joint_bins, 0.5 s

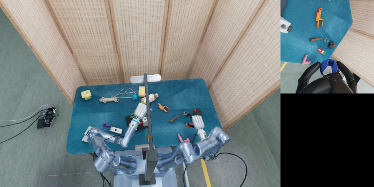R joints 23 -71 -26 -92 -75 109 4, 319 -365 193, 36 71 -60, 86 0 52, 47, tips -35 95 118, -52 130 136, -52 87 95, -55 85 65, -70 83 53. L joints -51 -103 -24 -118 68 80 76, 378 -47 320, 29 -69 -67, 57 -43 70, 34, tips 21 99 116, 45 123 139, 38 76 82, 48 74 63, 62 70 51. Camera -181 36 1406, 54 -2 -84, -6 -100 -1

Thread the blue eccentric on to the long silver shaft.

123 131 138 127 121 121 126 146 128 128 128 128 128 128 128 128 128 128 128 128 128 128 128 126 115 93 108 44 148 165 0 128 128 128 128 128 128 128 128 128 128 128 128 128 128 128
